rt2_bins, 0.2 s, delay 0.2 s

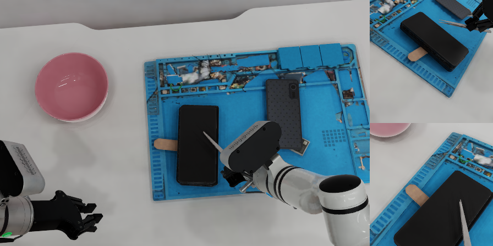R 348 -94 72, 42 29 -86, 57 -82 1, 9. L 273 171 118, 5 -61 -79, -83 -47 31, 17. Camera 162 19 939, 30 -4 -95, -12 -99 0

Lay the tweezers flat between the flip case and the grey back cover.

0 136 122 124 128 127 100 255 128 128 128 128 128 128 183
